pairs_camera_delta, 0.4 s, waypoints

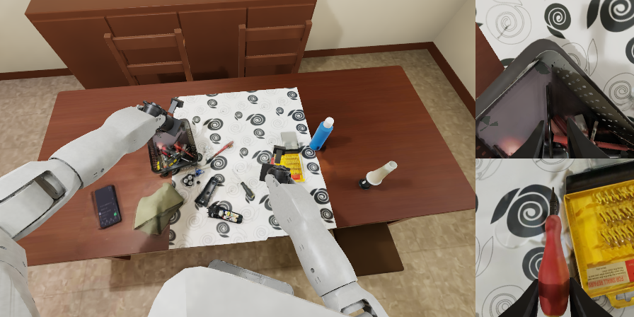R 137 51 934, 4 -8 100, 98 18 -3, 27. L -256 -123 979, 15 10 98, 90 40 -17, 20. Base. Head 17 63. Camera 920, 0 -45 -89

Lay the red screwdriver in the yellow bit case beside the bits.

R: position x=+57 y=+9 z=+19 rotation rx=-0.6 ry=-0.8 rz=-9.1 grip=-27 | L: position x=+99 y=+37 z=-12 rotation rx=-3.6 ry=+4.4 rz=+13.6 grip=+16 | base forward=+0 left=+0 turn_left=+0.0
